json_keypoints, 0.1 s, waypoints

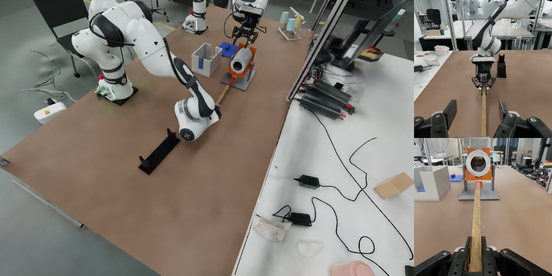R 600 -415 86, -2 93 -35, 100 3 0, 17. L 596 -137 332, 2 -93 -37, -100 -2 0, 66. Camera 854 -1140 861, -21 54 -82, 89 45 7
{"right": {"points": [602.5, -526.7, 128.3, 581.4, -415.1, 85.6, 618.1, -414.1, 85.8]}, "left": {"points": [593.1, -25.9, 376.7, 552.6, -138.1, 331.9, 638.6, -136.2, 332.0]}}

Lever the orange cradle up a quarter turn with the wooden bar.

{"right": {"points": [604.8, -515.5, 123.0, 592.2, -403.9, 79.7, 612.6, -403.4, 79.7]}, "left": {"points": [594.3, -26.5, 377.8, 552.6, -137.8, 331.3, 639.1, -136.6, 331.3]}}
